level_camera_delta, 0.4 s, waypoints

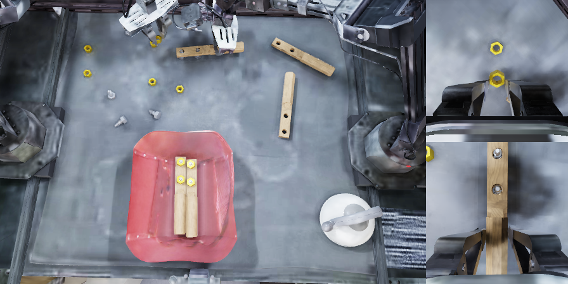R 14 793 530, -22 97 -4, -7 3 100, 26. L -145 762 537, 0 100 -1, 75 0 66, 18. Camera 831, 0 95 30, 100 0 0

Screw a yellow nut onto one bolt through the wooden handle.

R500505499500500500474 L500500500500500500482
